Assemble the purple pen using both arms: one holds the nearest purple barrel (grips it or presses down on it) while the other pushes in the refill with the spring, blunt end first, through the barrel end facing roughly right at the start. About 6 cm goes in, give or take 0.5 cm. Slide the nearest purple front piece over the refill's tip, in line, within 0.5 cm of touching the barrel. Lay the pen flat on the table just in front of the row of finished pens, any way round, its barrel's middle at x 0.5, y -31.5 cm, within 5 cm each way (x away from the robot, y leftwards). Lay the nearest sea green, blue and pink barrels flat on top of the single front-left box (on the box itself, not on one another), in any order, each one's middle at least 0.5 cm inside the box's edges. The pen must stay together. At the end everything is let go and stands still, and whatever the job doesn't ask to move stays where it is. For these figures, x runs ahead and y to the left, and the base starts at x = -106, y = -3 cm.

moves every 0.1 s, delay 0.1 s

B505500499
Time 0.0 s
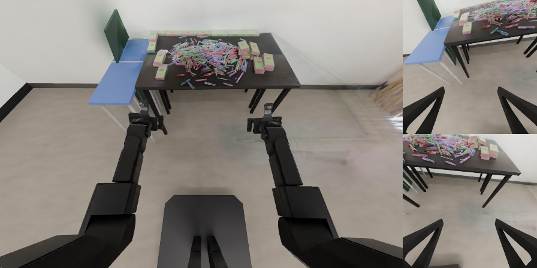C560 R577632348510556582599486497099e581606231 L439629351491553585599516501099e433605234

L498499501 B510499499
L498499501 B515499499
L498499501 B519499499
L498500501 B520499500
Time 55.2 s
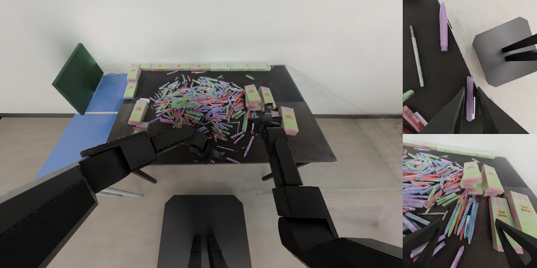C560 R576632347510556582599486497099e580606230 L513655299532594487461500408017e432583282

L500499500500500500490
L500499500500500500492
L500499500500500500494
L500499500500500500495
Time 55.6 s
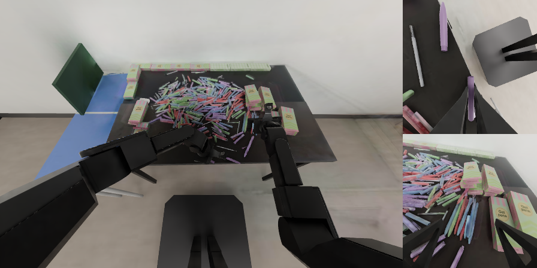C560 R576632347510556582599486497099e580606230 L513655299532594487461500408010e432583282

L500499500500500500495
L500499500500500500504
hold
L499485501
L498471502
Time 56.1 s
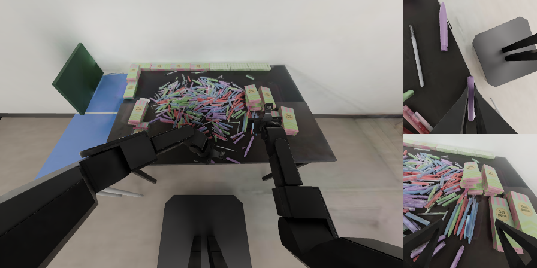C560 R576632347510556582599486497099e581606230 L513653298530594485462498408010e430582282

R495500494495494498500 L497464507506500497500
R490500488491488495500 L490466513511499496500
R489496487491486493494 L488475512516498496500
R490495485491486493494 L492482509519497496500
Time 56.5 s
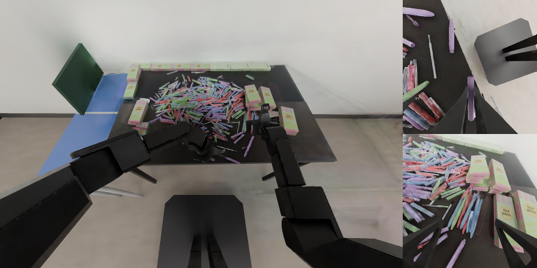C560 R574633343504565576598481510097e584605230 L511644303532595499464511407010e425582280

R486497485490485494488 L496486499517498495500
R486497484490485494488 L496489496517499495500
R488496486491486494488 L494488500517498495500
R487495487491486494488 L493487501517497495500
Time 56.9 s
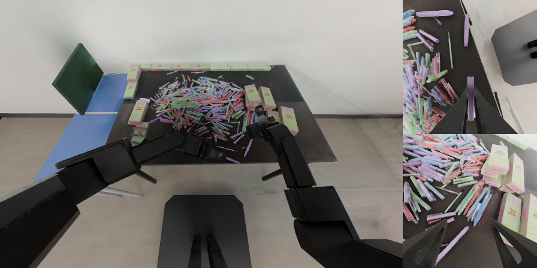C560 R568634336496577564592477533080e592602230 L510640304538589524469537412010e419583273

R487496487491485494488 L493489500517498496500
R487493490491485494488 L493490498517498496500
R488492492492485493488 L492491499517498496500
R487492492492485494488 L492493497516499496500
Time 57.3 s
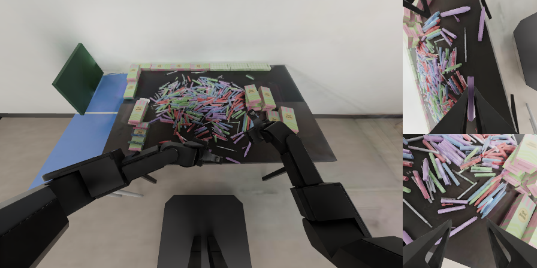C560 R562635329490588547579478557058e597599234 L507636307541575551477563426010e413585265

R486494489491485494488 L491494498516498497500
R488494490491486494488 L491494499516498497500
R487495489491486494488 L492494499516498497500
R488496490491485494488 L491495499516498497500
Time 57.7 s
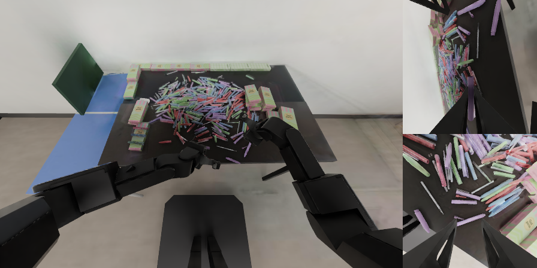C560 R558635324490594533566481573041e599597239 L506633309542559568483579441010e411587260

R488497489490485494488 L491497499516498497500
R490498489490486493490 L488500500516497499500e496506480
R490501489490486494495e513484527 L486504502516496500500
R490503487489486494500e515480529 L486503503515496499500
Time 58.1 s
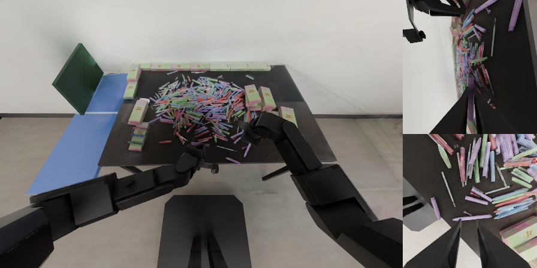C560 R550634318490598517548490587027e601593248 L504628309543537583491593464010e410590253

R497505488489486490500 L487501506516496498500
R493506490489487492500 L488500506516496498500
R490514492492490495500e510475535 L491505504513497500500
R498518498497495495500e506482524 L494504504510497500500
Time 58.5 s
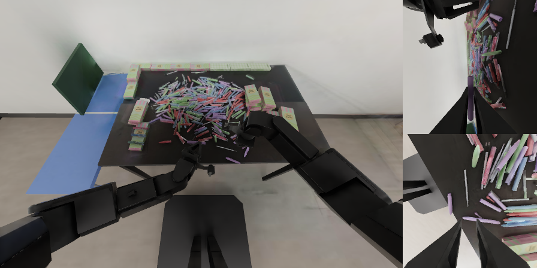C560 R545635314496600503530498595027e605587258 L501626311541514590496599486010e411592249

R500520497497499496500 L494502505508497500500
R498517496497498497500 L495501504507498500500
R498511500e500491512 L496502502504499500500
R496508502e501489515 L496502503504499500500
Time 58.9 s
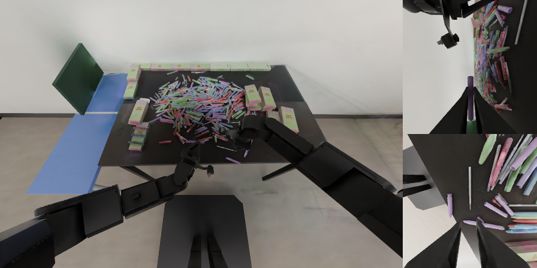C560 R544642312498600500529500596027e606583263 L499626312538505592498600495010e413593248

R499506502 L497499503506499500500
R505508502 L497501504506498500500
R505511501 L497501503505498500500
R503510501e501491511 L496501503505498500500
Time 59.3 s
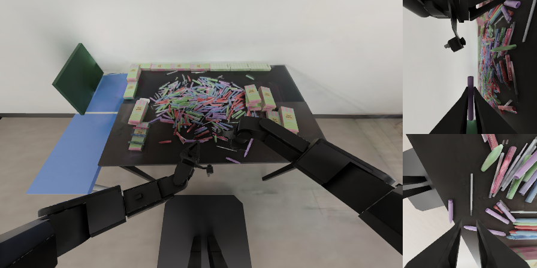C560 R543644313498600500528500596027e605581267 L499625312537497593500600503010e414594247

R501510501e501489513 L496500503506499500500
R504504501 L497502502503499500500
R507502503 L497503502
R506502501 L498501501
